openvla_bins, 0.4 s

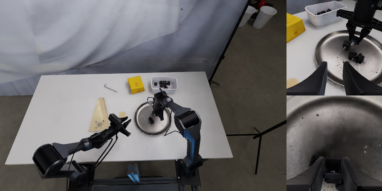R 98 122 1078, -1 51 86, 27 83 -49, 24. L -95 148 941, 62 -37 70, 75 55 -37, 20. Camera 1026, 0 -53 -85

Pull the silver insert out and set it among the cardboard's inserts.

104 124 104 129 90 123 0 137 126 127 133 133 130 54
